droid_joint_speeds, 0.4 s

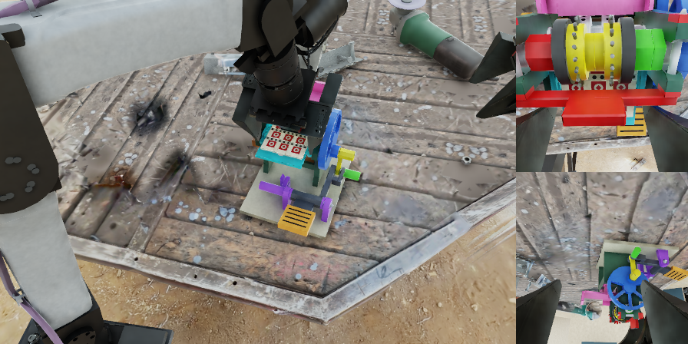R joints -4 118 116 -88 -15 90, 396 -247 174, 1 26 -96, -100 6 0, 78. L joints -41 106 94 -58 -10 -25, 311 50 145, 37 -10 -92, -24 -97 0, 85. Camera -82 1 558, 61 15 -78, 15 -99 -8

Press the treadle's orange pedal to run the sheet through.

[0.00, 0.00, 0.00, 0.00, 0.00, 0.00, 0.11, -0.02, -0.10, 0.06, -0.14, -0.01, 0.00, 0.04]
